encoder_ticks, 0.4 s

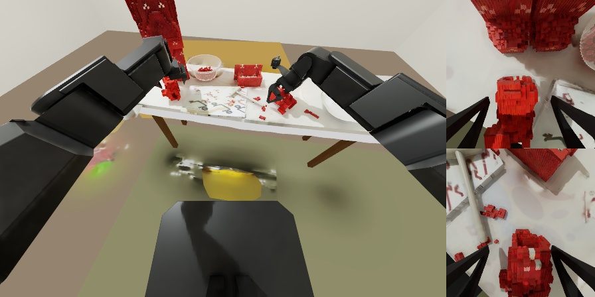R joints -60 33 55 -65 -62 18 75, 700 -213 37, 25 24 -94, 66 -75 -1, 99. L joints 65 -21 -57 54 55 43 -74, 766 256 48, 34 9 -94, 32 -95 2, 99. Torso joints 260. Base. Camera 219 27 397, 50 -1 -87, 0 -100 1
1363,2419,2676,1306,1339,2249,2896,99,2792,1805,1402,2665,2679,2542,1203,99,260,0,0,2048

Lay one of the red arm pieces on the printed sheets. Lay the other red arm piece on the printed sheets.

1360,2422,2676,1308,1339,2249,2895,99,2792,1805,1398,2665,2679,2546,1204,99,260,0,0,2048
